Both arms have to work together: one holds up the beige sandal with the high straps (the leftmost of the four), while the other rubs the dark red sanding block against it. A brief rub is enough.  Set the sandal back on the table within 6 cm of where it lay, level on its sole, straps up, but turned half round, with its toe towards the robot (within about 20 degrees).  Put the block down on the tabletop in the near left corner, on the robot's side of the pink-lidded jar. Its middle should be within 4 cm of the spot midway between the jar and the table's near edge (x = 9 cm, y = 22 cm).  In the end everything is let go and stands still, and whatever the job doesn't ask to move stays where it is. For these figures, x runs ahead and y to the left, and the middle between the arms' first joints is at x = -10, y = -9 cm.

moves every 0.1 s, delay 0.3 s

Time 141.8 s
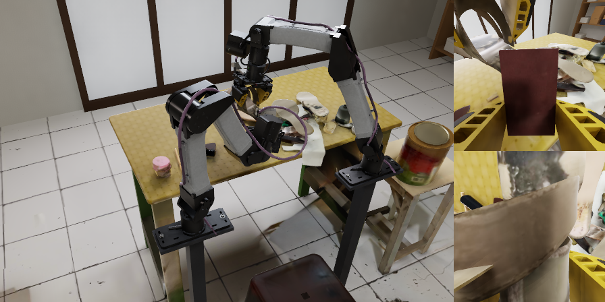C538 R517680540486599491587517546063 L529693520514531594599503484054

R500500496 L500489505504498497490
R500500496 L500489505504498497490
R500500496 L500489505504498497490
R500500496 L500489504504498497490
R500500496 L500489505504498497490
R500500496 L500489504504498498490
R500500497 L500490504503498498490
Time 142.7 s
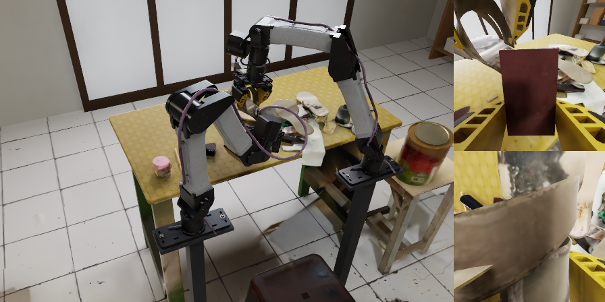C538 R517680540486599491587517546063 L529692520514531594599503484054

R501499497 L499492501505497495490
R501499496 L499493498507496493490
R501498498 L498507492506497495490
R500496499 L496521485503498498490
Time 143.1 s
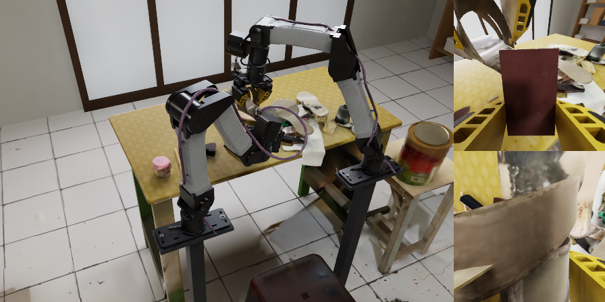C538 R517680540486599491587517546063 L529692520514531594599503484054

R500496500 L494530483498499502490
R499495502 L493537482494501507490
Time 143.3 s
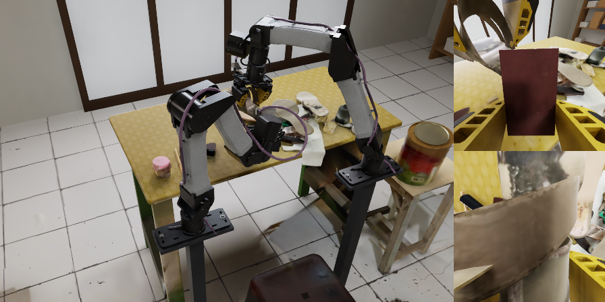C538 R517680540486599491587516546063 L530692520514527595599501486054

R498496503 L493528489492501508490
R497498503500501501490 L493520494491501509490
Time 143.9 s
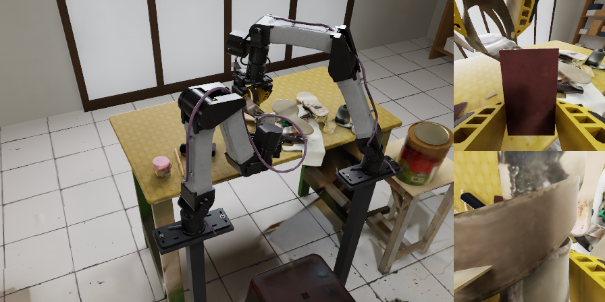C538 R517679539486599491587516547062 L529694518513524596599500487054

R501506495497500500490 L502469515503499497490
R501504495497500500490 L502472511504499496490
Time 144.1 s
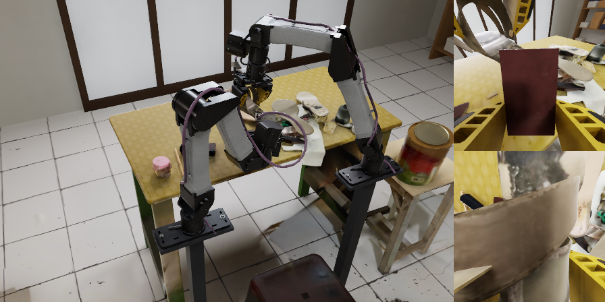C538 R517679540486599493587516547062 L529694518513529595599502486054

R499500496 L500488501504499497490
R499498498 L499497495504499497490
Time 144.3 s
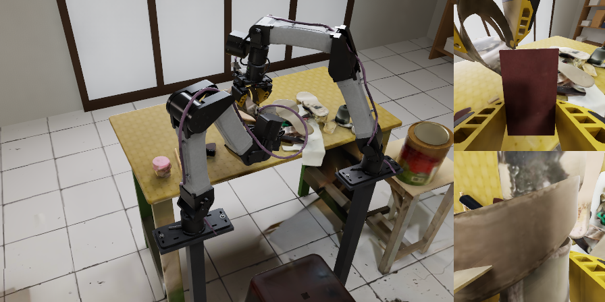C538 R517680540487599493587515547062 L529690521513529595599502486054

R499496499 L498510489504499497490
R499494500 L497523482503499498490
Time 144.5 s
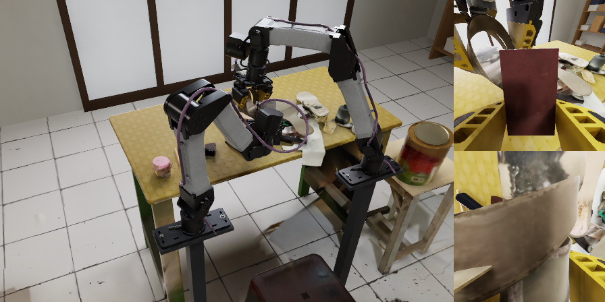C538 R517681539488599492587515547062 L530687523513527595599500487054

R499494502 L495534480500499501490
R498492504 L494544477496501505490
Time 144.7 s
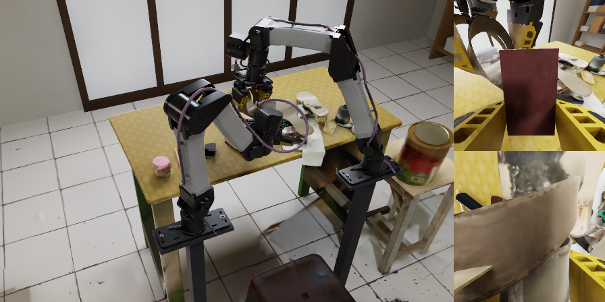C538 R517680539488599492587515547062 L530687523513526596599499487054

R497493506 L493541481493501507490
R496494506500501502490 L493540483490502509490
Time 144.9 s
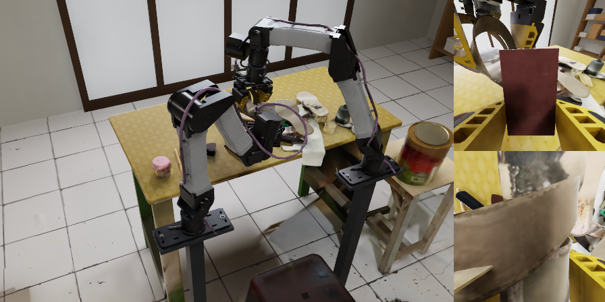C538 R517680538488599491587515547062 L530689521513522597599497488054

R497499505 L494526492490502510490
R497501504 L494518497489503511490
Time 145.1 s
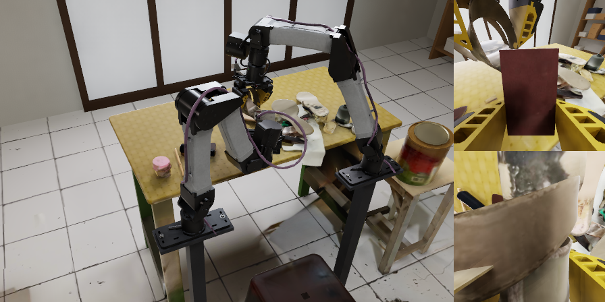C538 R517679539487599491587515547062 L529692518513522597599498488054

R498503502 L494504504490502511490
R500505501 L495491511492501509490
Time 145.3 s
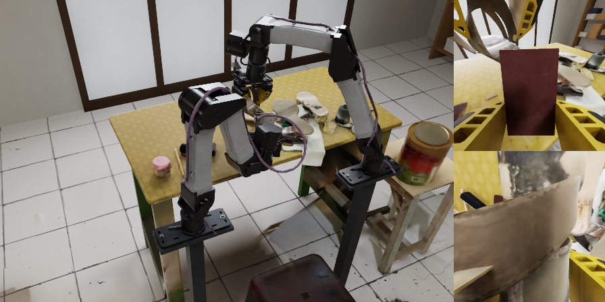C538 R517679539487599491587516547062 L529693518512522597599497488054

R499504500 L496482506495500506490
R500503499 L498472500499499502490
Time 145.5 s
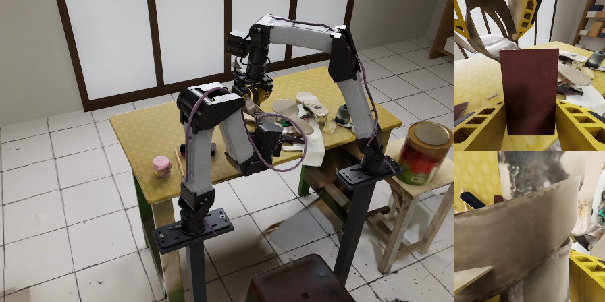C538 R517679539487599492587516547062 L529694518512524596599499488054

L496478490499499503490
L494491483497500505490
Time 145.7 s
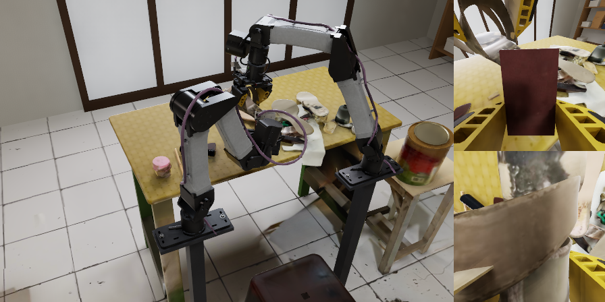C538 R517679540487599493587515547062 L529693519512529595599503487054

R500501507 L492504473492503509490
R501501512503501500490 L492511464488507511490
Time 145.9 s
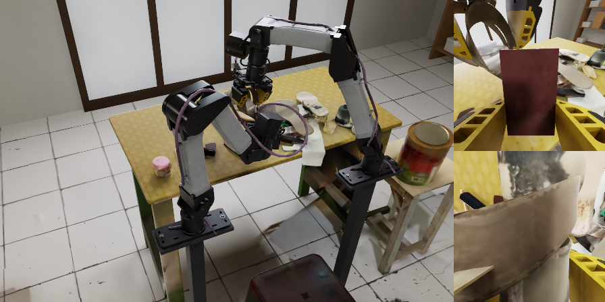C538 R517679538486599490587517546062 L528688520512528595599502487054

R500502513505493500490 L483512459484510510490
R500502514505485499490 L473516458480512509490
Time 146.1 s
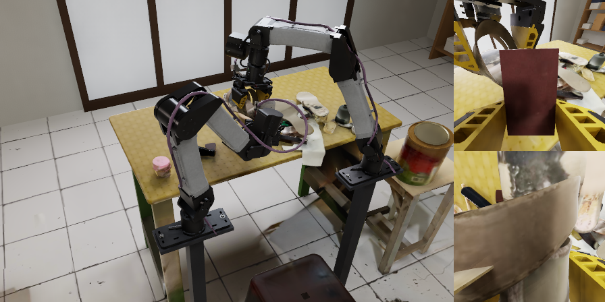C538 R516679536486598487587518546062 L528685518512529595599503487054

R498504515508472501490 L463523460476514510490
R496507517510462502490 L459529461473515511490
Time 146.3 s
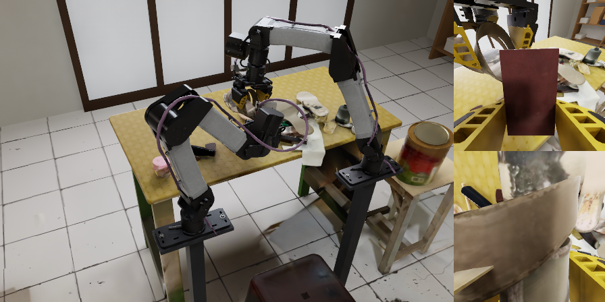C538 R517679536486598487587518546062 L528683514514532594598505483054

R496515517512454501490 L457534463471516512490
R496517518514449500490 L460536460470519513490
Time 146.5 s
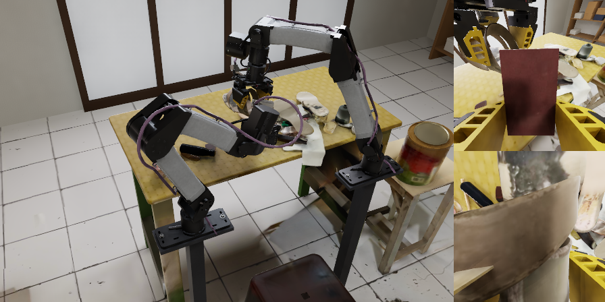C538 R517678535486598486583519552062 L524681509520537591597505477054

R494516518516447500490 L463532460471521512490
R493514518517445499490 L466524460473522510490
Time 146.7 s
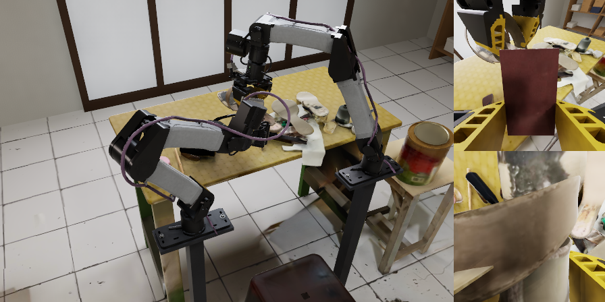C538 R516677536486598487573519566062 L517680505523545586596503473054

R492513518518445499490 L468517461475522508490
R492514519518445498490 L469514461476522508490
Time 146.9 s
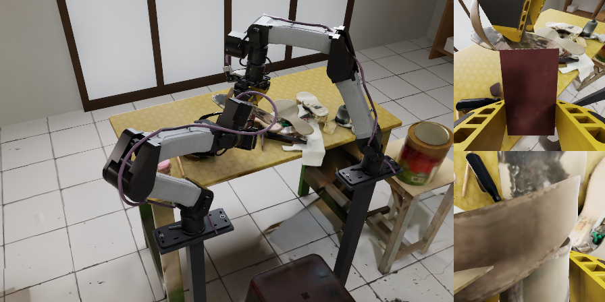C538 R516679536488598487555517582062 L509684502524556579595504468054

R492514519518445497490 L470513462477522509490
R490514520517445497490 L470512463478523509490
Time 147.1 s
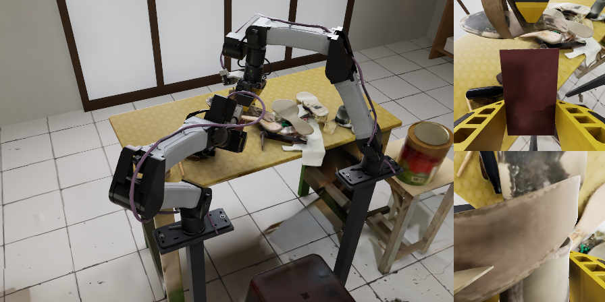C538 R515679536489599490532513594062 L500686499524565572593505464054

R489513520517444496490 L470513465478524509490
R489513520517444495490 L469512466478524509490
